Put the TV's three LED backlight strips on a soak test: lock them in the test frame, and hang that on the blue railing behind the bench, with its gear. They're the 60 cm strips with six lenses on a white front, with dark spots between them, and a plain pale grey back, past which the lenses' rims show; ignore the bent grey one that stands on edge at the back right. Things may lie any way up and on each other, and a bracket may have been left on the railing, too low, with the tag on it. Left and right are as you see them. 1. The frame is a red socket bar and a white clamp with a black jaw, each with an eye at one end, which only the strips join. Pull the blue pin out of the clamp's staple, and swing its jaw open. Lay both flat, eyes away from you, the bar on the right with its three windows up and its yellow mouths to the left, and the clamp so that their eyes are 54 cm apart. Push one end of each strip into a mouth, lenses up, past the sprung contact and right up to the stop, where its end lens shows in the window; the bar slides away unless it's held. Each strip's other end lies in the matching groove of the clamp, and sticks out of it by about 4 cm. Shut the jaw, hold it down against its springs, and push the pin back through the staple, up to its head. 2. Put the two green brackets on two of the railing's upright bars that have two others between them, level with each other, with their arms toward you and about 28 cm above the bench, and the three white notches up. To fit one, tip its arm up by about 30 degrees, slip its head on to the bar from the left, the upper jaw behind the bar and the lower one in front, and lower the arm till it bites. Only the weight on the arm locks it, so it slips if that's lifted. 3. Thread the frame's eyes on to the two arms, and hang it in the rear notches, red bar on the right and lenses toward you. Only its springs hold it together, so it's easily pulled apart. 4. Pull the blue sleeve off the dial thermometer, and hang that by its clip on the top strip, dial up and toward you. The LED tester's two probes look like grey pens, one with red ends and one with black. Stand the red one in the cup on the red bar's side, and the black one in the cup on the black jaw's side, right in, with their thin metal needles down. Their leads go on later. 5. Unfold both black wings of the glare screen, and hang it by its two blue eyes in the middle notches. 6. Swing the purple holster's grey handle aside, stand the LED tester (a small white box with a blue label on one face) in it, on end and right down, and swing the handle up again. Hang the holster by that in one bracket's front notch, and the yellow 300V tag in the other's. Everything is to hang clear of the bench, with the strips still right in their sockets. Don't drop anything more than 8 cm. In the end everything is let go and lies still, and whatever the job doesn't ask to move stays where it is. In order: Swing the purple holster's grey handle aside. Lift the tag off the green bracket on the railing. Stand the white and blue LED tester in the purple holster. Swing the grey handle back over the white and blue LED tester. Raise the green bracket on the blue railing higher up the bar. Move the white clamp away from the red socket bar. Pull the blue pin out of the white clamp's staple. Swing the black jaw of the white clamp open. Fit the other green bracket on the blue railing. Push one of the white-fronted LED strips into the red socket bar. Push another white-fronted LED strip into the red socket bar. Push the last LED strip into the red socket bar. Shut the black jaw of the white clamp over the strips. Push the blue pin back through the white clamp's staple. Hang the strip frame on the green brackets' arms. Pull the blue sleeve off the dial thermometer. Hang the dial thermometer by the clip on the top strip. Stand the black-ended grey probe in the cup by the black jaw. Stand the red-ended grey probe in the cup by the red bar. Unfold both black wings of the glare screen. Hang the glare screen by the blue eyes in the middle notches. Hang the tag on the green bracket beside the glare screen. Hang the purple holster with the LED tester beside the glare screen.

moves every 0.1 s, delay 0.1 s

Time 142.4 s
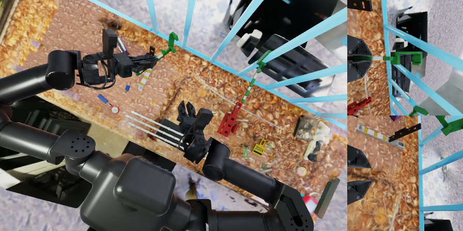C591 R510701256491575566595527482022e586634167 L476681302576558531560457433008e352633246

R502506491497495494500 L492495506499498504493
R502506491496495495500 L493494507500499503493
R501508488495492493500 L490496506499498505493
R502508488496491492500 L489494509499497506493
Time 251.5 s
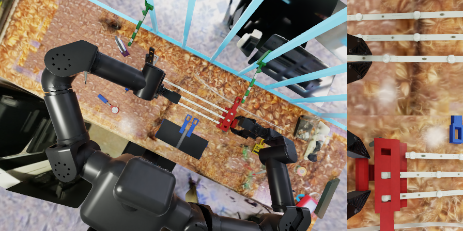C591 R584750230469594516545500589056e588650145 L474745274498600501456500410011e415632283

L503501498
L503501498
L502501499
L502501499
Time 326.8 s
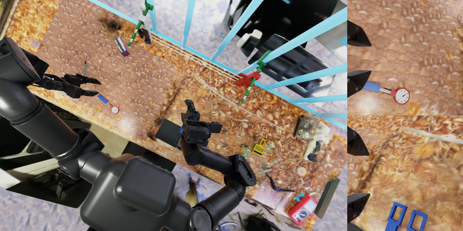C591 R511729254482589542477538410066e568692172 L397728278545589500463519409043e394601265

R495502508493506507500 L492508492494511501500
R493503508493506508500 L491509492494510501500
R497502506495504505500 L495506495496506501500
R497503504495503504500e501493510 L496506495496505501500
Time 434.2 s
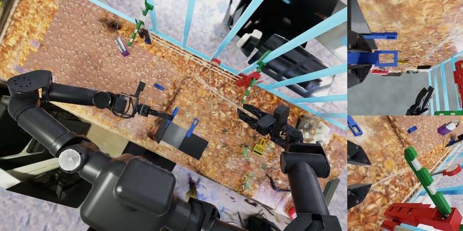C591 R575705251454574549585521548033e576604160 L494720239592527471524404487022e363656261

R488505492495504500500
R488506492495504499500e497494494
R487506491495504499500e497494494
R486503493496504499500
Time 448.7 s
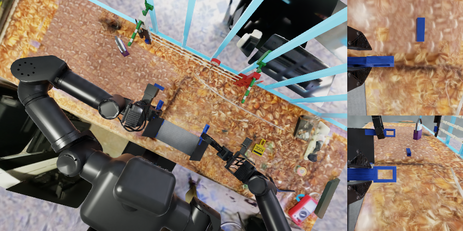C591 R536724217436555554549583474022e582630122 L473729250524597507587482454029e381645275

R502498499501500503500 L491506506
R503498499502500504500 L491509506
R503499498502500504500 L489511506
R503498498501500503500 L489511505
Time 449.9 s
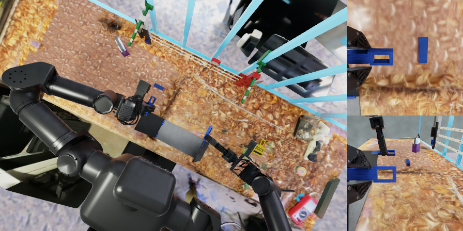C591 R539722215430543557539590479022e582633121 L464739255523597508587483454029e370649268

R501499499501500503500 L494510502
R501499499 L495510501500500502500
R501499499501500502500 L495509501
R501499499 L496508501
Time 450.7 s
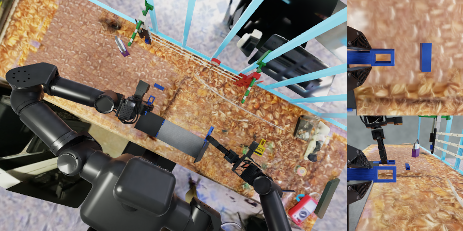C591 R541721214428538558535592482022e582635121 L461745256521597509587486454029e370651268

L497505501
L498504501
R500500499500500502500 L497504500500499503518
R501499498501500503500 L497504500501500504518
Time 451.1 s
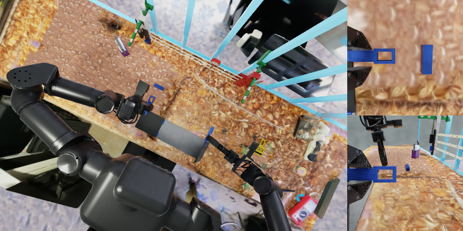C591 R541721214428537558533593483022e582635121 L461746257520598509588487454031e370651268

R502499499501500503500 L499503500502500503514
R502499499501500503500 L499503500502500502505
L498503498501500502500
R501499499501500501500 L498503498500500503500
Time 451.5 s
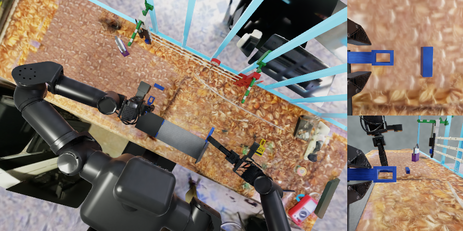C591 R542721213426533559530594484022e582637121 L460747257516598512588491454047e373651270

R501499499501500502500 L499503499501500503500
R502500499 L499503501
R502499500501500502500 L499503500501501502500
R502499500 L498503500501500503500
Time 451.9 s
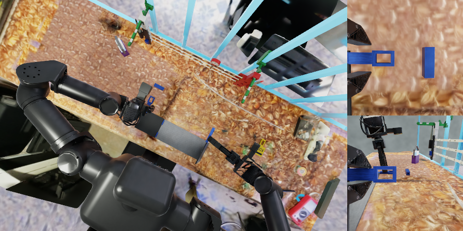C591 R542721213426531559528595485022e582638120 L460748257513598513588494454047e376651272

R502499500501500502500 L498503500501500503500
R502499499 L498503499501500503500
R501499499501500502500 L499503500
R501499500 L499503499501500502500
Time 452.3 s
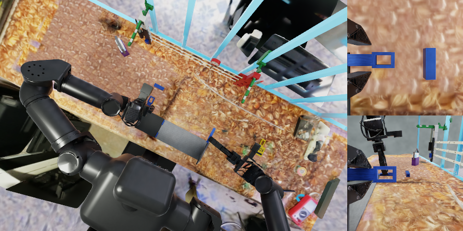C591 R543720213425528560525596487022e582640120 L459749257509598515588499453047e378652273

L499502500
hold
hold
hold
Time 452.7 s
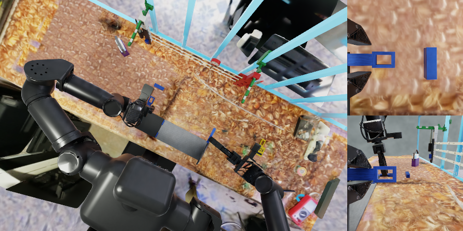C591 R543720213425528560525596487022e582640120 L459750257508598515589500454047e380652274

hold
R500500500500500500515
R500500500500500500515
R500500500500500500512
R500500500500500500505
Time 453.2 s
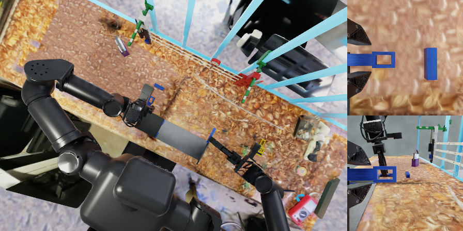C591 R543720213425528560525596487035e582640120 L459750257508598515589500454047e380652274

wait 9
L500500499
L500500498
L500500496
L500500495
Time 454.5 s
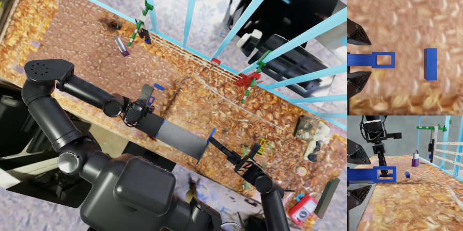C591 R543720213425528560525596487036e582640120 L459750256508598516589500454047e380652274

L500500496
L500500497
hold
hold
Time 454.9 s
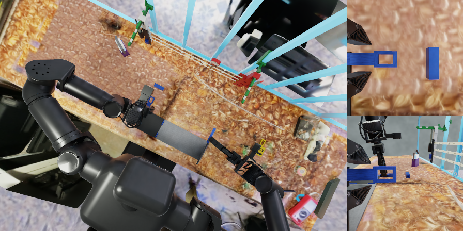C591 R543720213425528560525596487036e582640120 L459750256508598516589500454047e380653274

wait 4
L500500500500499500460
L500500500500499500460
L500500500500500500463
L500500500500500500479
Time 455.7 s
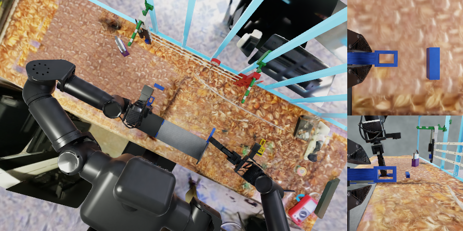C591 R543720213425528560525596487036e582640120 L459750255508598516589500454022e380653274

L500500500500500500479
L500500500500500500479
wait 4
R498501501497500494500
R497503502493500487500
R495501501492499484500
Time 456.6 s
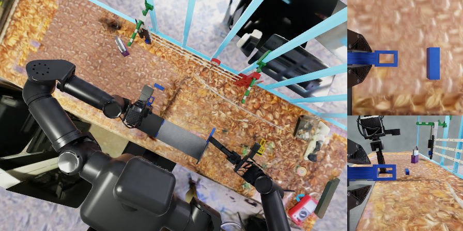C591 R543721213428538558533592481036e582635121 L459750255508598516589500454022e380653274

R495501501492498484500
R495501501492499484500
R495499503493499484500
R496500501493499484500
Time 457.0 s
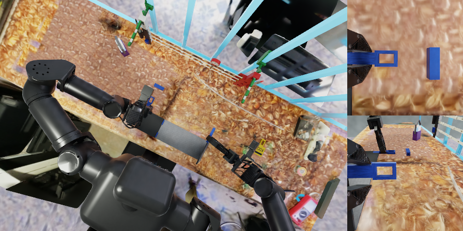C591 R542723214437558553551581472036e580624123 L459750255508598516589500454022e380653274

R498500501493499484500
R499500501492499484500
R499501501492499484500
R499502501493499484500
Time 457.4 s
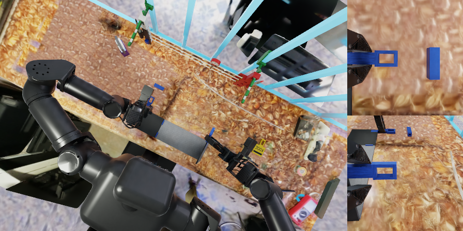C591 R542724214455578543570561463037e578614126 L459750255508598516589500454022e380653274

R499502500492499484500
R501502499492499484500
R501502499492499484500
R505500496493499487494
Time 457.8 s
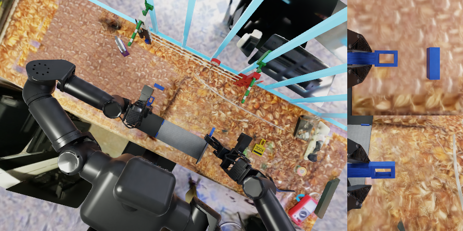C591 R543725214476591533582538456037e577609131 L459750255508598516589500454022e380653274

R508498494495499490494
R512497493495500491495
R510497494496500493500
R510498495498499495500
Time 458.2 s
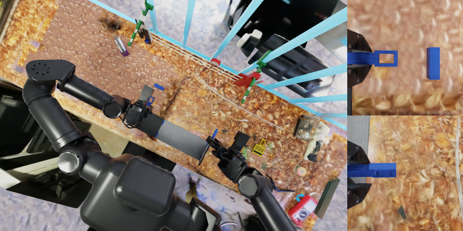C591 R547725211486595527586525455032e575605134 L459750255508598516589500454022e380653274

R511500494
R514501493499500498500
R516500493499501497500
R515500493
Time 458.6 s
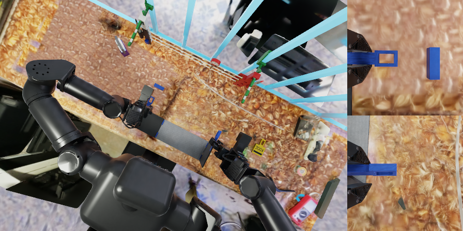C591 R552725209490596525587520455031e574603134 L459750255508598516589500454022e380653274

R515500493499500498500
R516500493499500497500
R510500496
R509502495
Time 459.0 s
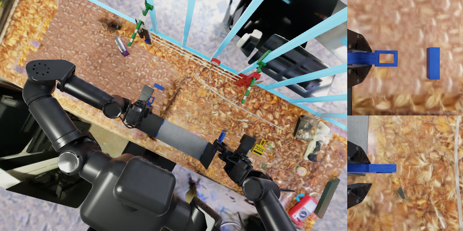C591 R556725206493597524587518455031e572602132 L459750255508598516589500454022e380653274

R512504494
R514505493
R513505493
R513506493
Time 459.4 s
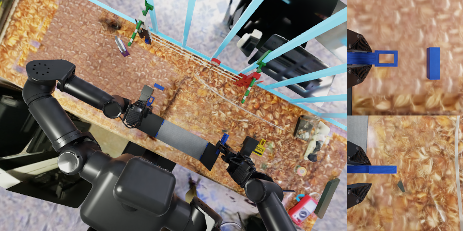C591 R560726204493597524588517455031e572602131 L459750255508598516589500454022e380653274

R513506493
R513505493
R510504495
R510506496
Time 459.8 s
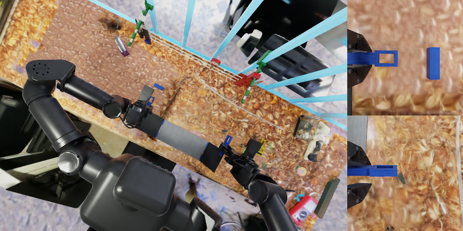C591 R566729201493597524588517455031e573603130 L459750255508598516589500454022e380653274

R509508495
R510510494
R510511494
R510511494
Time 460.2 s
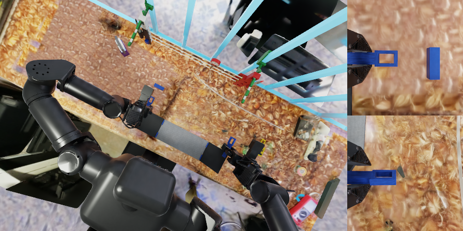C591 R569732200493597524588517455031e573604130 L459750255508598516589500454022e380653274

R509511493
R510511494
R507508495
R506509496
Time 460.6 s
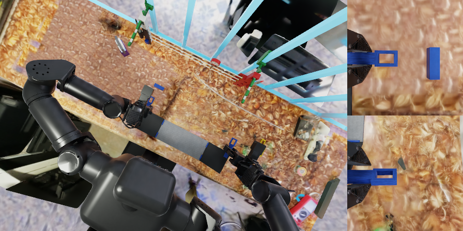C591 R573736198493597524588517455031e575607130 L459750255508598516589500454022e380653274

R506511497499501499500
R505512497
R504511498
R504510498499500499500
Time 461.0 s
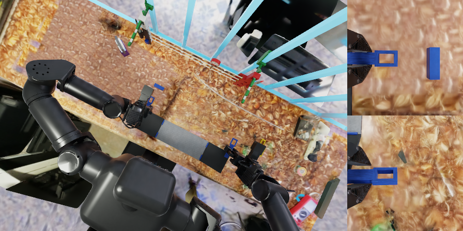C591 R575740196494597523588516454031e577610130 L459750255508598516589500454022e380653274

R503509498
R503508499
R503507499
R503506499500500499500
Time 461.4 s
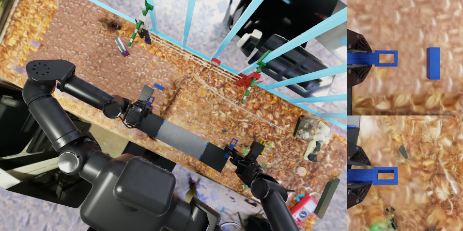C591 R576744195495597522588515454031e578612130 L459750255508598516589500454022e380653274

R503505500
R502505500
R502505500
R503504499
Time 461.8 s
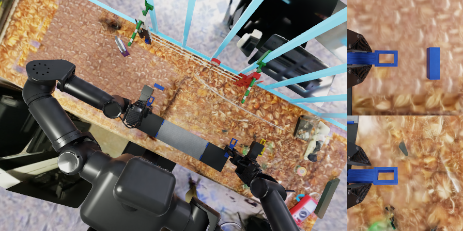C591 R577745195496598522588514454031e579614130 L459750255508598516589500454022e380653274

R502502500
R502502500499500498517
R501503499498500497517
R499503500499500497514
